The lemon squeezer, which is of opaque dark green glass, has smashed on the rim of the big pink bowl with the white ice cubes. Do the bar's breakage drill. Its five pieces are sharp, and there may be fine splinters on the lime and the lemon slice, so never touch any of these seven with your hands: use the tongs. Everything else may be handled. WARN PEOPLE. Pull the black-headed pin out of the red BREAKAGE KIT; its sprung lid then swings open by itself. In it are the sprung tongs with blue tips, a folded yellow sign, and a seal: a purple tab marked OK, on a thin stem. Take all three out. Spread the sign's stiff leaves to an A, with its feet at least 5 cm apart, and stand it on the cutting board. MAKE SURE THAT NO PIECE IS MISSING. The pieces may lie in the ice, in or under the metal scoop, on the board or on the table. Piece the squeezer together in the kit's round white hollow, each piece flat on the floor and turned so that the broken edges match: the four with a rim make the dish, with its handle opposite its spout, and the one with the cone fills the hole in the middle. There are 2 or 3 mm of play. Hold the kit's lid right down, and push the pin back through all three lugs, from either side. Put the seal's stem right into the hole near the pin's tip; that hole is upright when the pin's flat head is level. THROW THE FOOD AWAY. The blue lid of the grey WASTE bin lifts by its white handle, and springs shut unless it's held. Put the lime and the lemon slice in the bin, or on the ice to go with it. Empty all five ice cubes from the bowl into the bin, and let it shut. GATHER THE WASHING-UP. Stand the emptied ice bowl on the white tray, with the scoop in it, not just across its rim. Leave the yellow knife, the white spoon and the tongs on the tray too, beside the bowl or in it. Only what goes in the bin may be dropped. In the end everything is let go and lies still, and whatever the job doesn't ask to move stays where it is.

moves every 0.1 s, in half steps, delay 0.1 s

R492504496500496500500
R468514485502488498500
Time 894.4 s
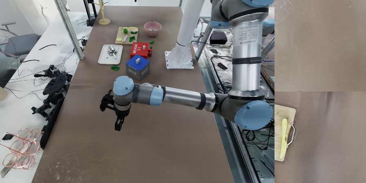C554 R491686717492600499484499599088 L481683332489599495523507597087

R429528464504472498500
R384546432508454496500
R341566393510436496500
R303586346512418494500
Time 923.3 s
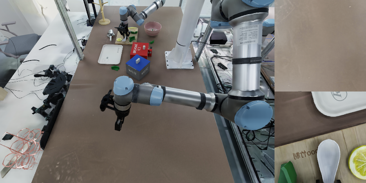C554 R465743615500600500405500532024 L481683332489599495523507597087

R500500500500500500483
R500500500500500500484
R500500500500500500484
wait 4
R500488500
R500476500
R500474500
R500464502
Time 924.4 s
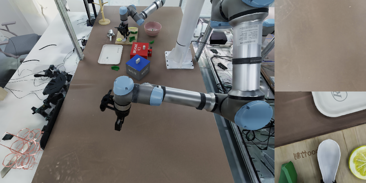C554 R465742614500600500405500532016 L481683332489599495523507597087

R498460504
R500456504
R500456504
R500456504
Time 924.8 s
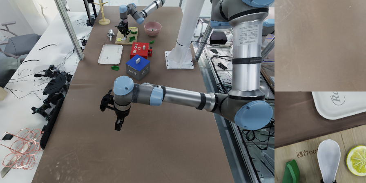C554 R465738614500600500405500532016 L481683332489599495523507597087

R500456504
R498466506
R498476506
R498486506
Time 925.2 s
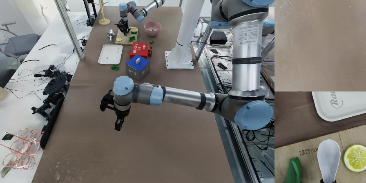C554 R465733614500600500405500532016 L481683332489599495523507597087

R500492504
R500494504
R500496504
R500498504
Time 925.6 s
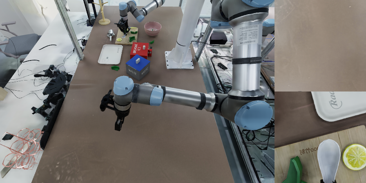C554 R465732614500600500405500532016 L481683332489599495523507597087

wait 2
R496500500
R490504494500508500490
R480508485500516500490
R467514471500528500490
R455518455498538500490
R442522442498550500490
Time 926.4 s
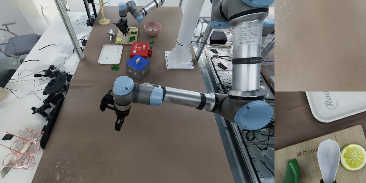C554 R463733613500600501407500537016 L481683332489599495523507597087

R434524430498560500490
R426524420500568500490
R421524412500574500490
R419524404500580500490
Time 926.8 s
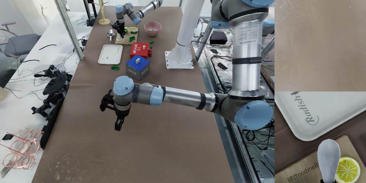C554 R456735606500600500419500558016 L481683332489599495523507597087

R419522398500584500490
R419518394500586500490
R423514390500586500490
R427508392500586500490
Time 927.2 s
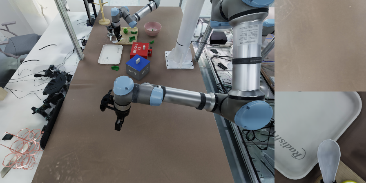C554 R446738595500600500443500582016 L481683332489599496523507597087

R431504394500582500490
R439500398500578500490
R445498406500572500490
R453496413500564500490
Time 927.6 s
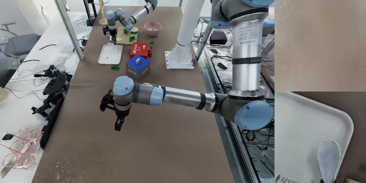C554 R437739583500600500475500597016 L481683332489599496523507597087

R462496425500556500490
R470496439500544500490
R481496453500532500490
R489498468500520500490
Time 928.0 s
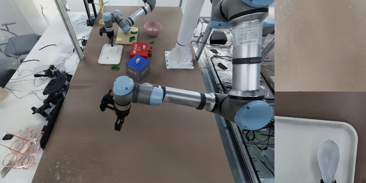C554 R432738575500600500499500600016 L481683332489599496523507597087

R495498478498512500490
R498500486
R500500488
R502500490
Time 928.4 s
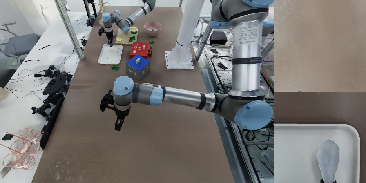C554 R431738573500600500506500600016 L481683332489599496523507597087

R502500492
R502500492
R502500492
R502500494
R502500494
R502500494
R502500494
R502500494
R502500494
R502500494
R502500494
R500500496
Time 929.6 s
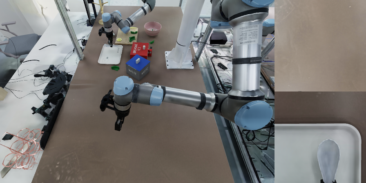C554 R431738572500600500506500600016 L481683332489599496523507597087

hold
hold
hold
hold
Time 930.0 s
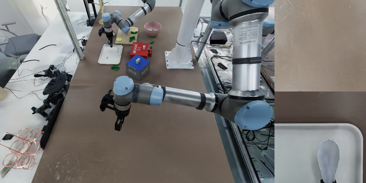C554 R431738571500600500506500600016 L481683332489599496523507597087

R500508502
R500512502
R500516502
R500518500
R500518500
R500516500
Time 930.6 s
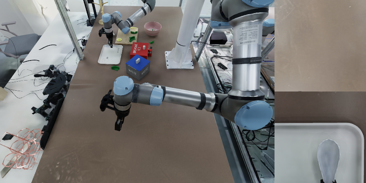C554 R431740571500600500506500600016 L481683332489599496523507597087

R500516500
R500514500
R500514500
R500512500
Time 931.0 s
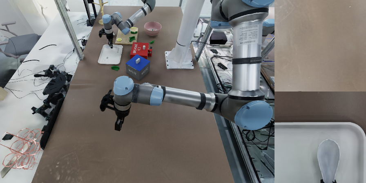C554 R431741571500600500506500600016 L481683332489599496523507597087

R500512502
R500510502
R500510502
R500508500
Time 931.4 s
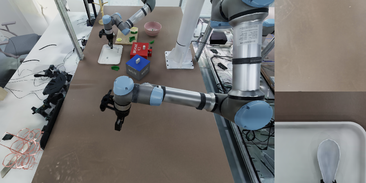C554 R431743572500600500506500600016 L481683332489599496523507597087

R500508500
R500508500
R500508500
R498508500
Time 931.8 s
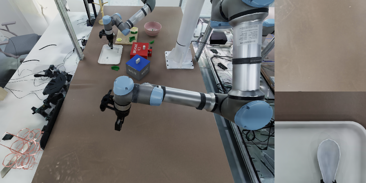C554 R431744572500600500506500600016 L481683332489599496523507597087

R498508500
R498508500
R500508500
R500506500
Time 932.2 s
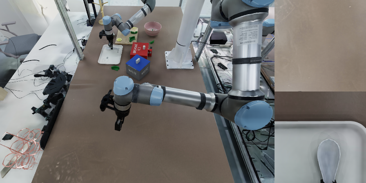C554 R431745572500600500506500600016 L481683332489599496523507597087

R500504500
hold
hold
R500500500502500500514
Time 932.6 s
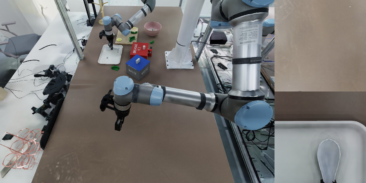C554 R431745571500600500506500600016 L481683332489599496523507597087

R500500500502500500508
R500500502502500500508
R500500502500500500508
hold
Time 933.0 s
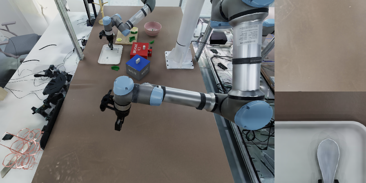C554 R431745571500600500506500600024 L481683332489599495523507597087

hold
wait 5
R500488502
R500476502
R500464502
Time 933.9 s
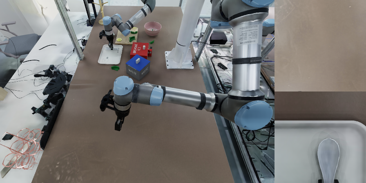C554 R431745571500600500506500600024 L481683332489599495523507597087

R498466502
R498462502
R498458502
R498460502
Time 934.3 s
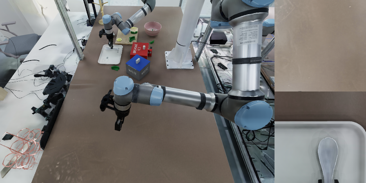C554 R431741571500600500506500600024 L481683332489599495523507597087

R498468502
R498478502
R498486502
R498492502
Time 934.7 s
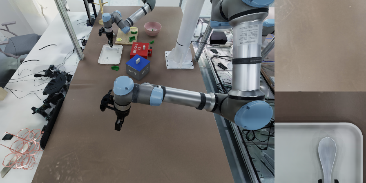C554 R431737571500600500506500600024 L481683332489599495523507597087

R496496502
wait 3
R500500508
R507494528
R518484557500498500500
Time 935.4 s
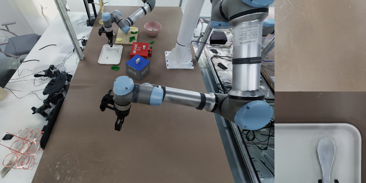C554 R431737572500600500506500600024 L481683332489599495523507597087

R533474593502496500500
R552460626502494500500
R571446652500492500500
R589432671500492500500
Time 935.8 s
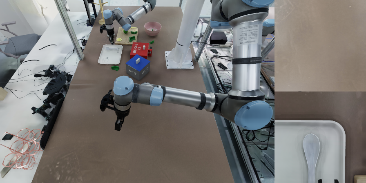C554 R434734581500600500505500600024 L481683332489599495523507597087

R608418681500492500500
R622410680500492500500
R629404670500492500500
R627408650500492500500
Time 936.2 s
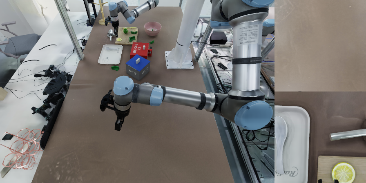C554 R446725602500600500502500600024 L481683332489599495523507597087

R614418625500494500500
R589436591
R560456558
R535474533
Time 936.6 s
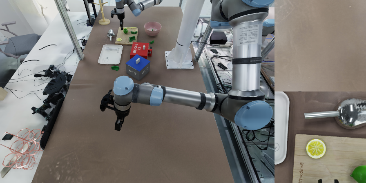C554 R459715618500600500499500600024 L481683332489599495523507597087

R519486517
R508494508
R504498504
hold
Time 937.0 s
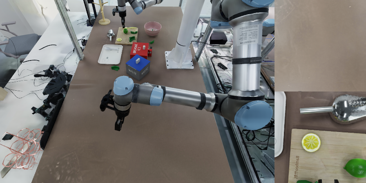C554 R462713621500600500499500600024 L481683332489599495523507597087

R508506516
R526526553500498500500
R553550608500494500500
R585570665500492500500
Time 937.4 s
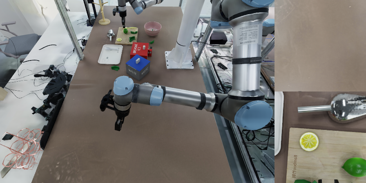C554 R464714624500600500498500600024 L481683332489599495523507597087

R619582712500490500500
R601564675500492500500
R622558686500492500500
R630548682500492502500
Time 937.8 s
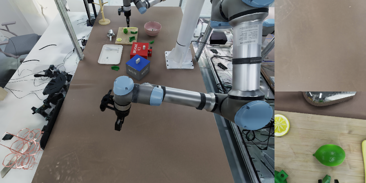C554 R475723645501600500495500600024 L481683332489599495523507597087

R633538676498492502500
R614528645498492502500
R581516600
R550508559
